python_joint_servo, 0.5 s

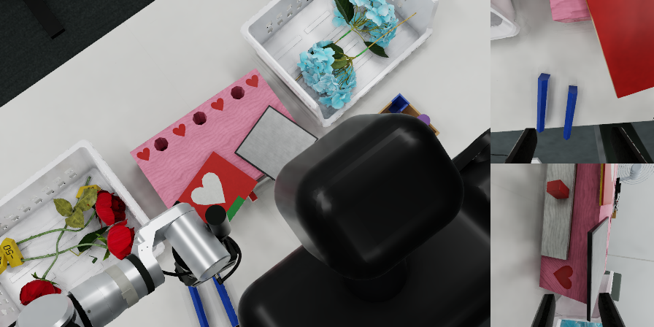R joints -6 -41 73 -97 -94 -58 117, 192 -130 102, 87 26 -41, 39 12 91, 43. L joints -66 56 -88 -120 56 71 9, 168 162 125, -15 5 -99, -13 -99 -3, 74. Camera 104 121 1354, 15 -11 -98, -60 -80 0
right.servo_j([-0.109, -0.715, 1.283, -1.698, -1.632, -1.017, 2.049])
right.gripper.move(0.043)
left.servo_j([-1.157, 0.972, -1.530, -2.087, 0.984, 1.241, 0.154])
left.gripper.move(0.074)

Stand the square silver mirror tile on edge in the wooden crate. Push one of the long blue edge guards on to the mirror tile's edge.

right.gripper.move(0.042)
left.servo_j([-0.985, 0.940, -1.645, -2.034, 0.850, 1.145, 0.251])
